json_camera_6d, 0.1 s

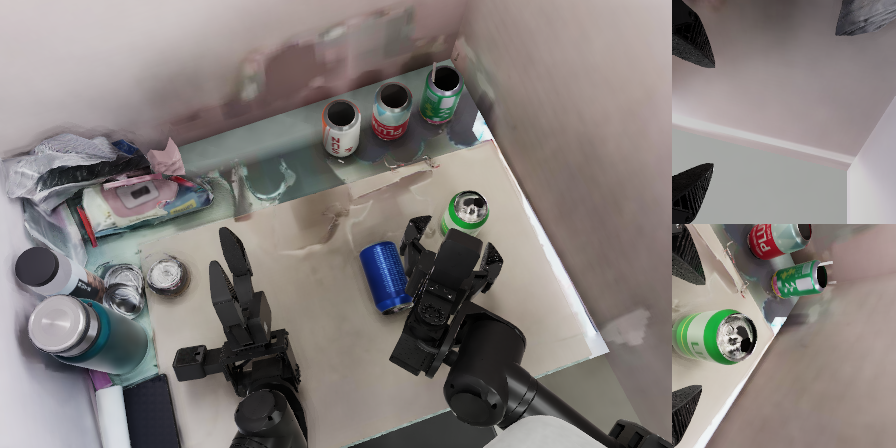R 195 7 961, 36 -54 76, 90 41 -14, 92. L -162 21 829, -25 -86 -44, 4 45 -89, 92. Camera 1023, 0 -31 -95
{"right": {"position": [0.195, 0.007, 0.961], "rotation": [0.239, -0.731, -0.639, 0.900, 0.414, -0.137], "gripper": 0.092}, "left": {"position": [-0.162, 0.021, 0.829], "rotation": [-0.967, 0.245, 0.075, 0.044, 0.448, -0.893], "gripper": 0.092}}

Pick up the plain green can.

{"right": {"position": [0.201, -0.003, 0.971], "rotation": [0.238, -0.729, -0.642, 0.899, 0.415, -0.138], "gripper": 0.092}, "left": {"position": [-0.162, 0.021, 0.829], "rotation": [-0.967, 0.246, 0.075, 0.045, 0.447, -0.893], "gripper": 0.092}}
